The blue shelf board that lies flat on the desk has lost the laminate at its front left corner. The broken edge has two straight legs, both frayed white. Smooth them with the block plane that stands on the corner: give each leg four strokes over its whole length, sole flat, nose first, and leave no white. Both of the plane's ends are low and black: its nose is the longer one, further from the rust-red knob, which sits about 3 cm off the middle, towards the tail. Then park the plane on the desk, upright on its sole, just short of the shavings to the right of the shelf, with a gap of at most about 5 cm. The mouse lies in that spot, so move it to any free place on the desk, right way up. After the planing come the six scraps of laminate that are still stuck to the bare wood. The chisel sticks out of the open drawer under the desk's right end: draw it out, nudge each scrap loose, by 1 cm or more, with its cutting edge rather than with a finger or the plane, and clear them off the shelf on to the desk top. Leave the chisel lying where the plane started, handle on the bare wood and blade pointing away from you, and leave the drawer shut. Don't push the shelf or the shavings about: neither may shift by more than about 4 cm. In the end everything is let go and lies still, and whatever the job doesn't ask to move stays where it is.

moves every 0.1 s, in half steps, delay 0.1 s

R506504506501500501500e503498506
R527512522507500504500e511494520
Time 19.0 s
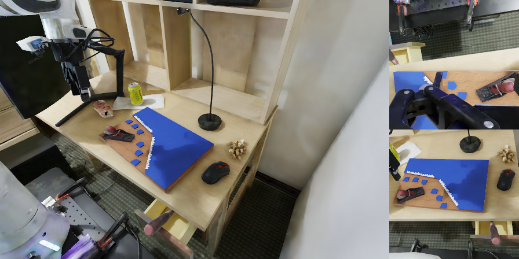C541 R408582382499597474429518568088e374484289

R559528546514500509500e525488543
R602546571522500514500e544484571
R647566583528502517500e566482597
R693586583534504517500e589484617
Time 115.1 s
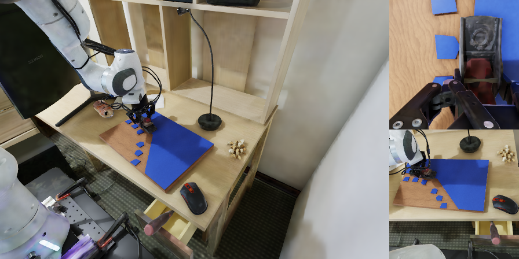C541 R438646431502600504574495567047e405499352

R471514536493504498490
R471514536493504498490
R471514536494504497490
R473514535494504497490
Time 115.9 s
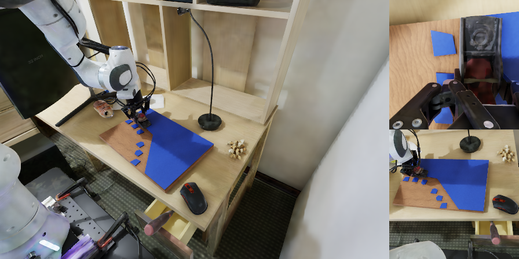C541 R430646440502600504574496567047e402501356

R473514535494504497490
R473514535494504497490
R473514535494504497490
R473514535494504497490
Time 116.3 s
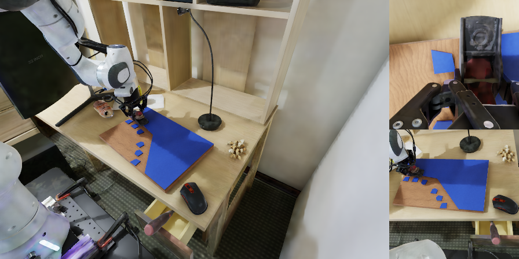C541 R426646444501600504574496567047e401503358

R473516535494504497490
R474514536494502497490
R474514536494502497490
R478514529494504497490
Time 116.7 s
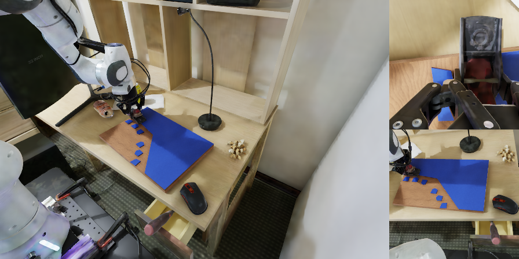C541 R422646448501600504574497567047e400504360

R484514521494504497490
R490498513494504497490
R494480508496504496490
R506468494496504496490
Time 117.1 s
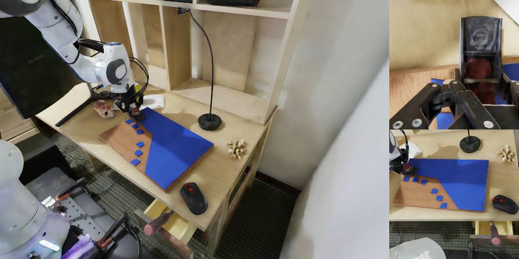C541 R420645451501600504574497567047e399505361

R516458482496504496490
R536458457496504496490
R553460434496502496490
R553468426
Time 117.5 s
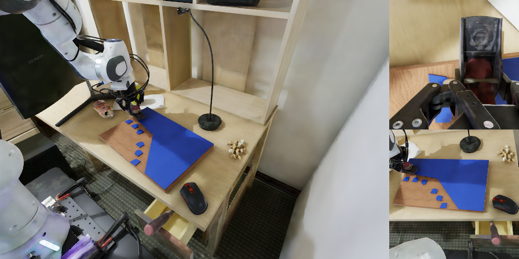C541 R424642450502600504575496566047e399503358

R556476415
R559482412
R551486420
R552486422
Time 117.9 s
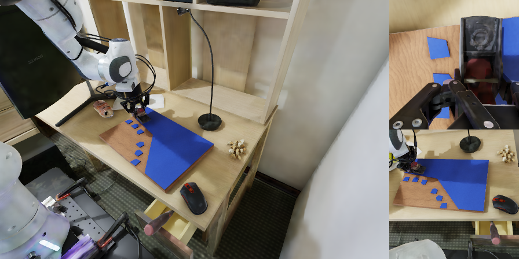C541 R432640440502600501576498565047e401500354

R555488422
R549488430
R552486427
R553486426
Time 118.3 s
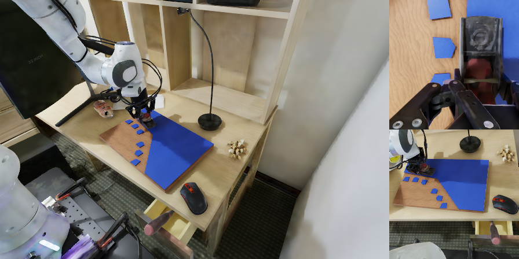C541 R441640429502600501576498566047e404497349

R546486433
R549490430
R548494431
R546496433
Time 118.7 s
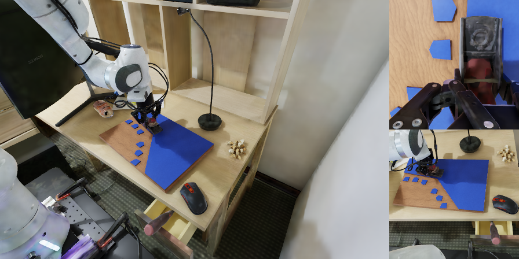C541 R449641419502600501575498566047e406495346

R532496452
R526498461
R519498468
R519500471
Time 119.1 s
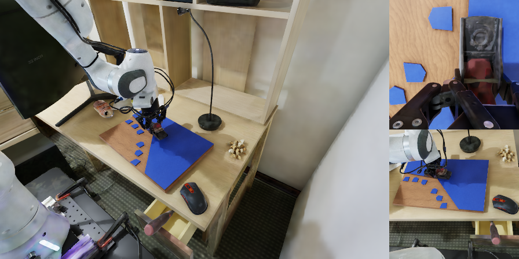C541 R454642413502600501575498566047e408494344

R519500471
R517500475
R516498479
R513498482
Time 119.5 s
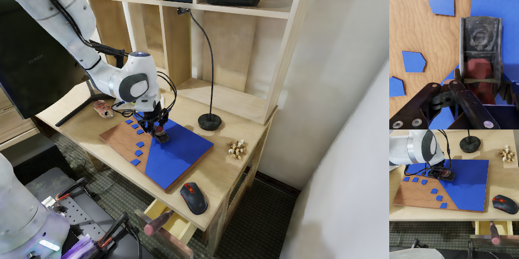C541 R457643410502600501575498566047e409494343

R513498482
R513498482
R513498485
R509496489
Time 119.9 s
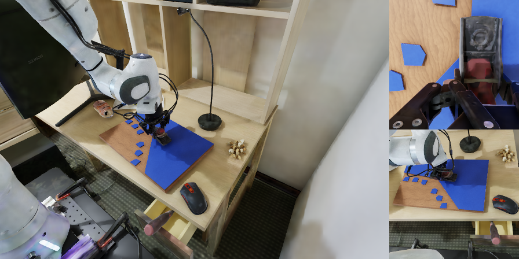C541 R458644408502600501575498566047e410494343

R506496494
R504496496
R503494497
R501494496
